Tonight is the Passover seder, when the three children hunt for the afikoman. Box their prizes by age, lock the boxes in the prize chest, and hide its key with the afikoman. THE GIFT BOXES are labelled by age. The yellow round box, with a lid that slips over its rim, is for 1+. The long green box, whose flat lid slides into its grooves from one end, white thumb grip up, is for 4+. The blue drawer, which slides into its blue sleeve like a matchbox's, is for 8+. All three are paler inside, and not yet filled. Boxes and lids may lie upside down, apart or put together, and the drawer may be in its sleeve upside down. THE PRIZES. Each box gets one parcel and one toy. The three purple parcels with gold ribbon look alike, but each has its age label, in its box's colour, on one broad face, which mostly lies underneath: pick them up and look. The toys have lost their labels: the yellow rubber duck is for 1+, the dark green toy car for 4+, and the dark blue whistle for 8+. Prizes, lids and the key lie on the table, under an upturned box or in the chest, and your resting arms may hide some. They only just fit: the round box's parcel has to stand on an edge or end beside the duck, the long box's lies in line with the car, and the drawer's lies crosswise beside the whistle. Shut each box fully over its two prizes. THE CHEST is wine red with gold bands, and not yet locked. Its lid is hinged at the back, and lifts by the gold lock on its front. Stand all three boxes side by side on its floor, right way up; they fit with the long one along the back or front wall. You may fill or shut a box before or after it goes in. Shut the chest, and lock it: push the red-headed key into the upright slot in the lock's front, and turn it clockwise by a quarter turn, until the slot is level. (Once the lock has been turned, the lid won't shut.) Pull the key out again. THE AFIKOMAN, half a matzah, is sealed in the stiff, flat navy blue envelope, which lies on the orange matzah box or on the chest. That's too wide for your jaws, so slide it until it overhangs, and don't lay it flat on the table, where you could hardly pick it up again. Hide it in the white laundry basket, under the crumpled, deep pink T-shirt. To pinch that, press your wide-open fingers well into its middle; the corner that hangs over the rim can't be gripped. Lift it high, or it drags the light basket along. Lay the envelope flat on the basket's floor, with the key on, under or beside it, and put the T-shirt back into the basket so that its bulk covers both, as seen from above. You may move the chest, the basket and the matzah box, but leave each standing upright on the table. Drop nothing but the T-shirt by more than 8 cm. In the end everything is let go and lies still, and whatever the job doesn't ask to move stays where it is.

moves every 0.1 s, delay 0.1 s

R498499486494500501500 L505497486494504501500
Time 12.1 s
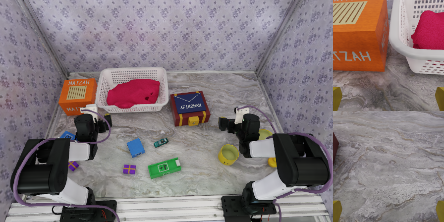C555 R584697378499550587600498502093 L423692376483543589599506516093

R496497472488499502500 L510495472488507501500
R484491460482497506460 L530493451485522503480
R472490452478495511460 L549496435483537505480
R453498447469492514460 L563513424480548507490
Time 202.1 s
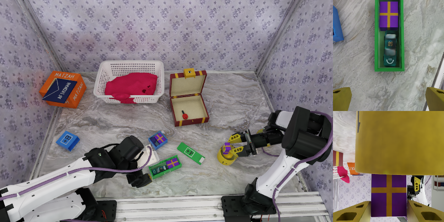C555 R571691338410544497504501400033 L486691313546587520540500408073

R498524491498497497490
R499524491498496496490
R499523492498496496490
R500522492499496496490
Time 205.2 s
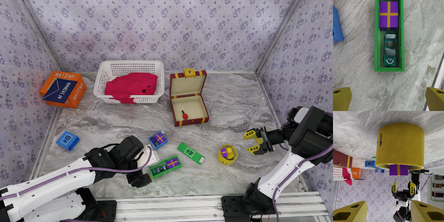C555 R587688339415552498506506400042 L486691313546587520540500408073

R495486489492498507500
R495486490492498507500
R495486490492499507500
R494485490491500507500
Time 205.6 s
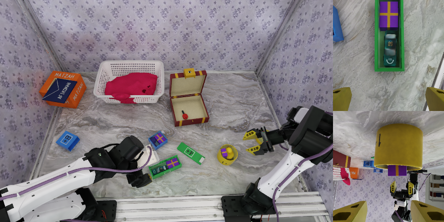C555 R587688339415552497507506400042 L486691313546587520540500408073

R493484489491500507500
R492484489491500507500
R491484489490500507500
R491484489490500507500
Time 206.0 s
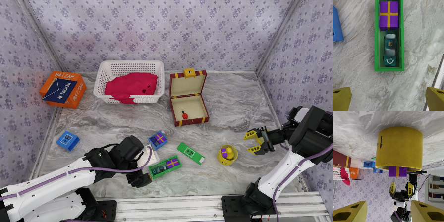C555 R588689339415553497508507401042 L486691313546587520540500408073

R491484489490500507500
R500500500500500500500
hold
hold
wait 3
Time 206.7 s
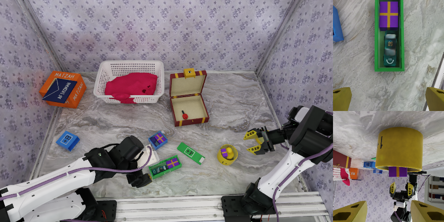C555 R588689339415553497508507401042 L486691313546587520540500408073

hold
hold
hold
R492503509505490492500
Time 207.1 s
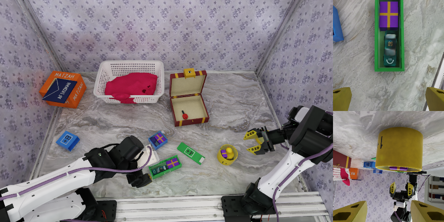C555 R588689339415553497508507401042 L486691313546587520540500408073

R484507518509479484500
R470508534519464475500
R463508548529455468500
R461508561539451465500
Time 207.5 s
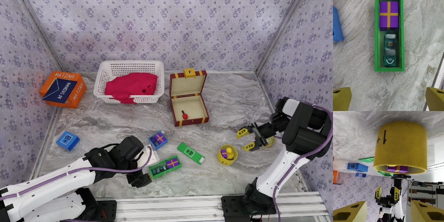C555 R582689341421558481528508404042 L486691313546587520540500408073

R462508572548450464500
R460507583554451467500
R456505592559451471500
R449502603564452476500
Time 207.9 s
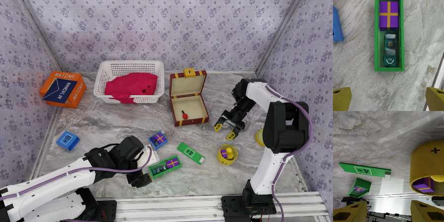C555 R562690352463586465584515448042 L486691313546587520540500408073

R441501611568452480500
R435508610567455485500
R431513608565458489500
R442516589553468495500
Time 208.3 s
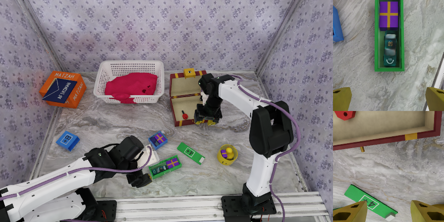C555 R544693368489599497599511506042 L486691313546587520540500408073

R453517568541477499500
R467506554531488502500
R475495549526494505500
R479488546524497507500
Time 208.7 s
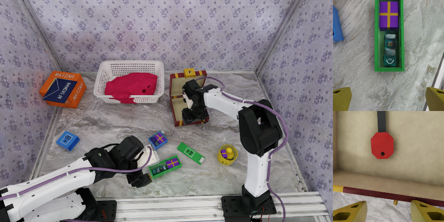C555 R535701376494599515595501531042 L486691313546587520540500408073

R479488543522498507500
R480489539521498507500
R480489538520499507500
R480489535518499508500
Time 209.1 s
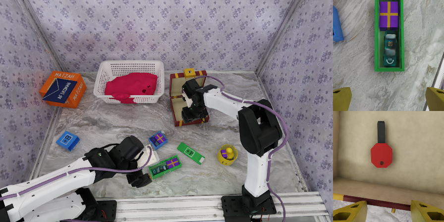C555 R535701378494598519595500533042 L486691313546587520540500408073

R481489534517499508500
R481489534517499508500
R481489534517500508500
R481489534517500508500
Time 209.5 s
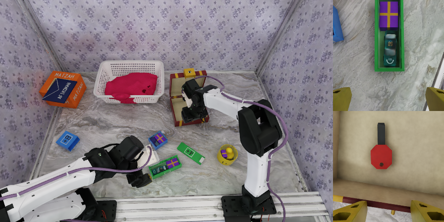C555 R535701378494598519594499533042 L486691313546587520540500408073

R481489533517500508500
R481489533517500508500
R481489534517500509500
R481489533517500509500
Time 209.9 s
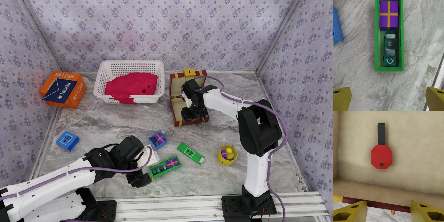C555 R535701378495598520594498533042 L486691313546587520540500408073

R481489533517500509500
R481489533517500509500
R500500500500500500500
hold
hold
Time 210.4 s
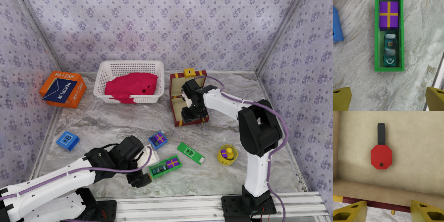C555 R535701378495598520594498533042 L486691313546587520540500408073

R499499503
R497499504
R497499504
R497499504
R498499504
R498499504
R497499504
R498499504
R498492503
R499486501500500501500
R495485508
R490484514501500503500
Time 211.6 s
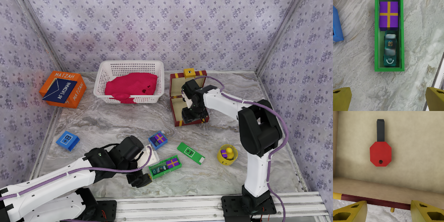C555 R536701377496598518594498534042 L486691313546587520540500408073

R485486524502500504500
R483490525502500505500
R484497526502500505500
R485501525502500505500
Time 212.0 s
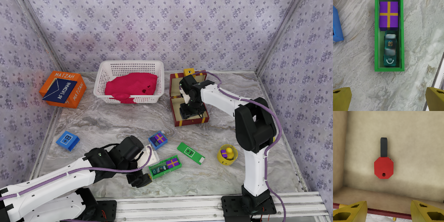C555 R533699383495598519594498534042 L486691313546587520540500408073

R487507521502500505500
R488511517503500505500
R490510514503500505500
R490508514504500505500
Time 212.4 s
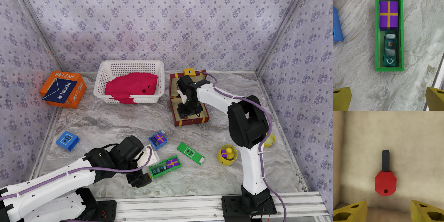C555 R531704385496598517594498534042 L486691313546587520540500408073

R490509514504500505500
R491510513503500505500
R492511511503500505500
R493510510502500504500
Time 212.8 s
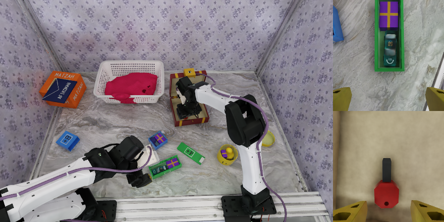C555 R530708387496598518594498534042 L486691313546587520540500408073

R492506509502500504500
R492502509503500505500
R493499509503500505500
R494499508503500505500
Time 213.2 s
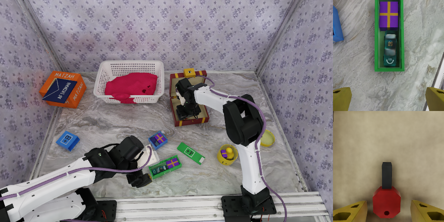C555 R530710387496598517594498534042 L486691313546587520540500408073

R493499508502500504500
R493498507502500504500
R494498507502500504500
R495497507502500503500
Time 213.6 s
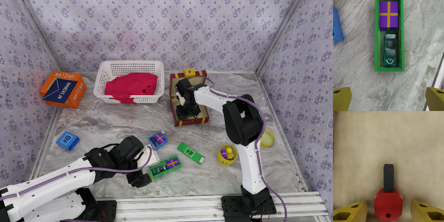C555 R529710388495598518594499534042 L486691313546587520540500408073

R497497506502500503500
R499497504
R500498504
R501498502
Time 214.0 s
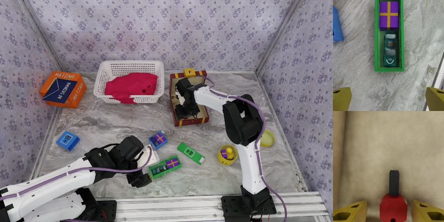C555 R528710388492598519594501534042 L486691313546587520540500408073

R501498502
R501498501
R500498501
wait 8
R503500498
R504500496
R504500496
R504500496
